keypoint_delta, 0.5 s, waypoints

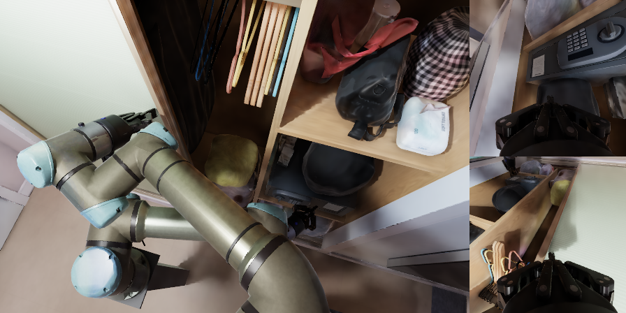R -217 677 395, 42 58 69, -90 34 26, 0. L 338 1258 274, 73 34 59, -62 0 78, 0. Camera 2010, 0 93 38, 100 0 0

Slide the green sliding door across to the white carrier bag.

R556498484500499501501499501 L421595450476526517521526450
